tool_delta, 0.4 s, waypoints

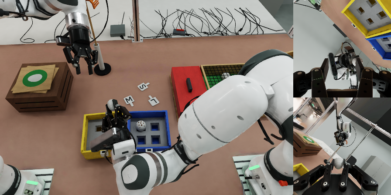R -137 598 414, -30 -13 95, 76 -63 15, 37. L -247 532 527, 17 54 -82, 67 56 50, 51. Camera 869, 0 80 60, 100 0 0

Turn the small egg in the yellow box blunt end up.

R512497503488526503499 L452544572507469473499
